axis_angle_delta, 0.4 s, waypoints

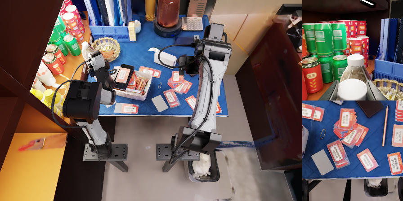R 268 -221 298, 45 0 -89, -2 -100 -1, 98. L 415 246 217, 82 55 17, 55 -83 -1, 30. Camera -174 -39 869, 47 -1 -88, 0 -100 1

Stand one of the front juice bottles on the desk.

right position: 0.0 0.0 0.0
left position: -0.7 0.1 0.0; rotation: 0.37 -0.62 0.69 1.2; gripper: 6.0
